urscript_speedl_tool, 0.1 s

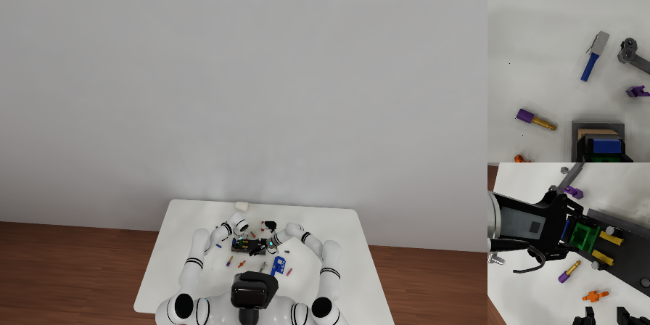R 55 1229 358, -63 77 -14, 72 64 27, 30. L -40 1253 434, 1 100 -1, 10 0 100, 39. Camera 1338, 0 75 66, 100 0 0

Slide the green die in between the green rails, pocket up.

speedl(in_tool([0.000, 0.000, 0.000, 0.00, 0.00, 0.00]), a=5) # right
rq_move(131) # right
speedl(in_tool([-0.001, -0.011, 0.001, 0.00, 0.00, 0.00]), a=5) # left
rq_move(96) # left
